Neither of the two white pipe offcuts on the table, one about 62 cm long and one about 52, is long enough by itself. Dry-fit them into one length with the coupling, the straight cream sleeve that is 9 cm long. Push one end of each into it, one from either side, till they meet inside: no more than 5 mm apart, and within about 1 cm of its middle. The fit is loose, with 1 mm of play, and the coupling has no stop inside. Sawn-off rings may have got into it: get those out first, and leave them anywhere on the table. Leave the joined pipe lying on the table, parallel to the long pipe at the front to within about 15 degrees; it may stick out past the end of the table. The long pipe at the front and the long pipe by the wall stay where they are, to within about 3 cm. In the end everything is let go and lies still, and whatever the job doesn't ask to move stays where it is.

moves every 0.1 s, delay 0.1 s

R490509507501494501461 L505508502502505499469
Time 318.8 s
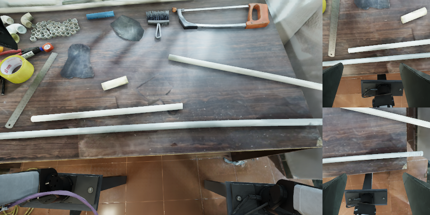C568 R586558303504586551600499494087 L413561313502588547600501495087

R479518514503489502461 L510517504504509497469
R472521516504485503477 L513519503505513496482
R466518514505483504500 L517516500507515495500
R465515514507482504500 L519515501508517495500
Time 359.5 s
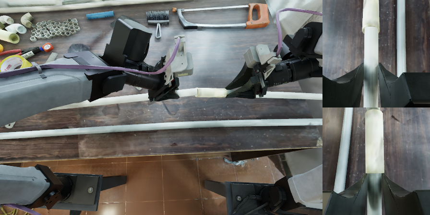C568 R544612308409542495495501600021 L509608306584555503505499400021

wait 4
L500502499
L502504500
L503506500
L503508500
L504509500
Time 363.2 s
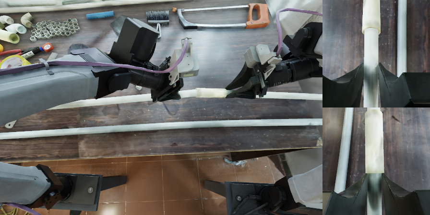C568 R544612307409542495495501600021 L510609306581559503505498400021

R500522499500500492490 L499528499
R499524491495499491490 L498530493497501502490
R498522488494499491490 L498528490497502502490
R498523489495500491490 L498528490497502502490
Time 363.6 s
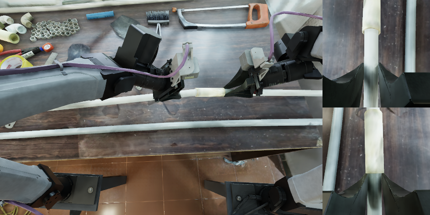C568 R545617310412547498495496600021 L511615309580560506507500400021

R498523488495499491490 L499529490497502502490
R498521488495500491490 L500527490498502501490
R499520489495500491490 L501525490
R498519488495500492490 L502524490497502501490
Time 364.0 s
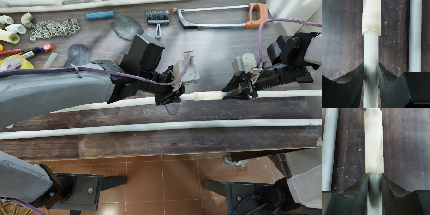C568 R545623310415553498495497600021 L512622309579561505507500400021

R499516489496500493490 L504521490497502501490
R499514489496500493490 L506518491497501501490
R501512491497500494490 L506514493497500501490
R501510492497500495490 L507510494497500501490
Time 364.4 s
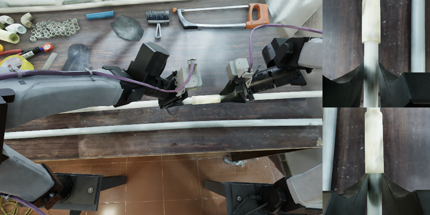C568 R544626309417556496495499600021 L514626308579561504505501400021

R501509494498500495490 L508509496497499501490
R501509496499500495490 L507509497497499501490
R501508495499500495490 L505509497497499501490
R502508495499500496490 L504508497497499500490
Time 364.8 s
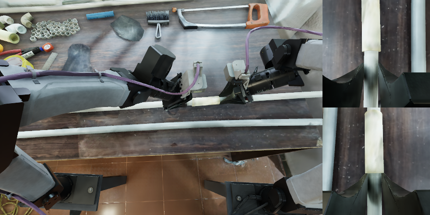C568 R544628308419558495494500600021 L518628307579562504504501400021

R502507496499500496490 L505507497497499500490
R502507496499500496490 L506507497496498501490
R502507496499500496490 L505507497496499501490
R502506496499500497490 L502507497497498501490
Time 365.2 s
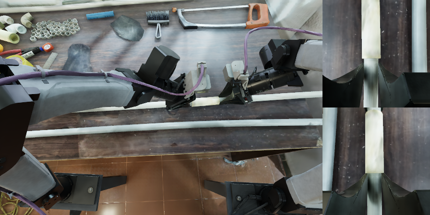C568 R544628308419559495494501600021 L520629307579562504504501400021

R501505496 L500505497497499500490
R501505496 L499505497497499500490
R500505496 L499504497497499500490
R500503496 L499503497497499500490
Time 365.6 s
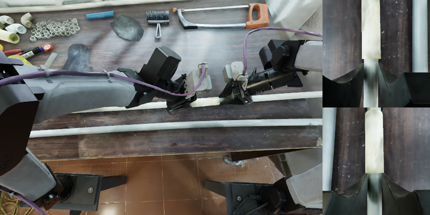C568 R544629308420559495494501600021 L520630307578562503504501400021

R501502497 L499502498
R501501497 L500501498
L499501498
hold
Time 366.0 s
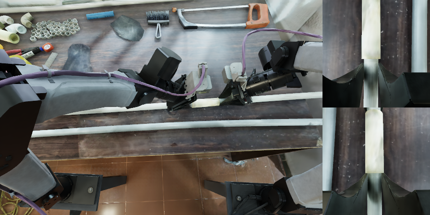C568 R544629308420560495494501600021 L520630307578562503505499400021

hold
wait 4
R500500500501500499526 L499501499500500500526
R500500500501500499526 L499501499500500500526
R500500501500500499522 L498501499500500501521
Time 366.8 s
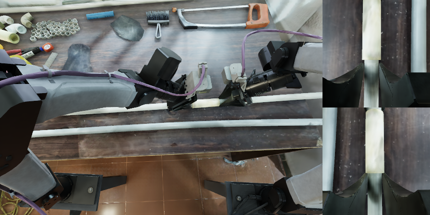C568 R544630307420560494494502600034 L521630307579561503505499400034

R502499503 L496504500
R503499504 L496504500
R503499505 L496503501
R503500504 L497503501
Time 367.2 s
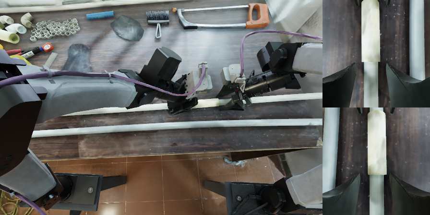C568 R543630306420560494494503600046 L521630306579561502504498400046

R506485504 L494487501
R510470504 L490472501
R518455507503500500500 L485452504503499499500
R526448512507500500500 L483435509506499495500
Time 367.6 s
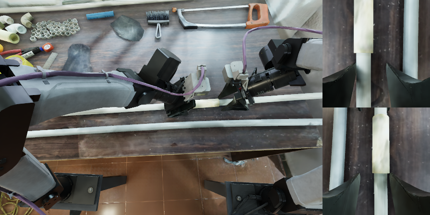C568 R544627305421560491494507600046 L518631303576565499504493400046

R532448512508499500500 L479427512507500494500
R535448511508498499500 L475426513507500494500
R525467511508497499500 L487444513507501493500
R514486510509497499500 L499461512508502493500
